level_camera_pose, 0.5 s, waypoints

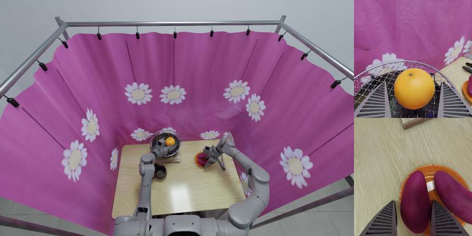R 264 1269 597, -30 95 -2, 25 10 96, 74. L -36 1110 709, 45 47 76, 85 2 -52, 107. Camera 1307, 1 75 66, 100 -2 0
R566817399470595498525510596074 L491777427545547576585502448107

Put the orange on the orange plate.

R566817400470595499525509597076 L491777428545547576585503447108
